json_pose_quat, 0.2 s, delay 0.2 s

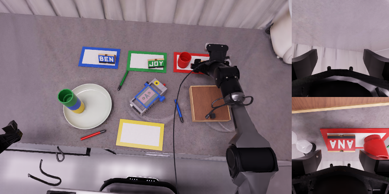R 576 -269 69, 63 -2 -77, 3 100 0, 84. L 232 424 191, 67 36 -64, -47 88 0, 85. Camera 152 -26 762, 35 1 -94, 5 -100 1
{"right": {"position": [0.576, -0.269, 0.069], "rotation": [0.337, 0.013, 0.941, -0.006], "gripper": 0.084}, "left": {"position": [0.232, 0.424, 0.191], "rotation": [0.410, -0.219, 0.879, 0.105], "gripper": 0.085}}

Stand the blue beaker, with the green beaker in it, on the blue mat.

{"right": {"position": [0.513, -0.288, 0.096], "rotation": [0.343, 0.044, 0.938, -0.007], "gripper": 0.086}, "left": {"rotation": [0.410, -0.220, 0.879, 0.105], "gripper": 0.086}}
